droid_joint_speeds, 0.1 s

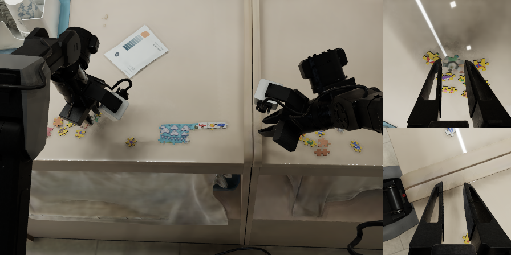R joints 23 141 -82 7 29 -43, 420 -59 55, 20 61 -77, 95 -31 0, 19. L joints -4 154 -117 56 -1 108, 445 306 32, 1 1 -100, -93 37 0, 22. Camera 18 -7 862, 44 11 -89, 7 -99 -8

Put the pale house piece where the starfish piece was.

[0.00, 0.00, 0.00, 0.00, 0.00, 0.00, 0.78, -0.33, 0.04, -0.15, 0.04, 0.04, -2.08, 0.84]
